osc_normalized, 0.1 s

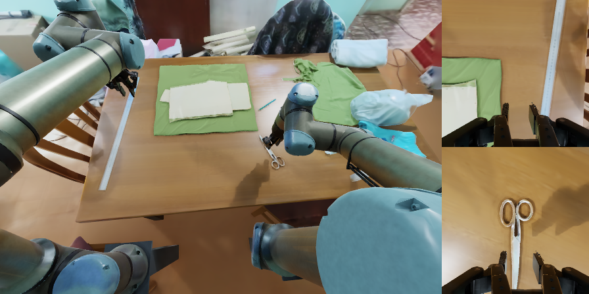R 408 -272 69, 0 0 -100, -38 92 0, 38. L 607 304 200, 0 0 -100, -1 100 0, 31. Camera 73 0 757, 44 -7 -90, -8 -100 3

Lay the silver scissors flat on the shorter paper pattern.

[0.000, -0.003, -0.004, 0.000, 0.000, 0.000, 0.12, 0.000, 0.000, 0.000, 0.000, 0.000, 0.000, 0.30]
